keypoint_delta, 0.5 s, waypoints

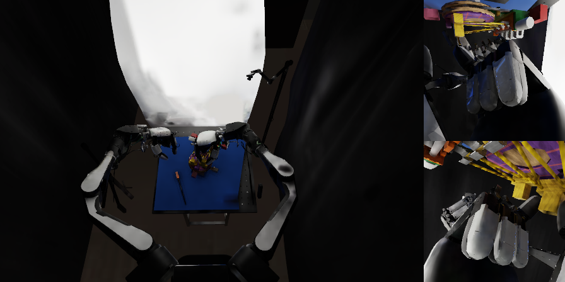R -37 1075 559, -33 40 -86, 93 -1 -37, 18, tips 47 96 65, 49 51 70, 27 75 4, 40 74 -11, 54 71 -26. L -192 1050 578, 62 29 -73, 76 0 65, 30, tips 29 -103 72, 28 -49 74, 13 -73 13, 26 -76 -3, 41 -77 -14. Camera 1206, 0 85 53, 100 0 0

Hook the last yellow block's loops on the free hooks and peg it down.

R495500493520515500486515513 L500500500503500503496500497i500499500m500500500
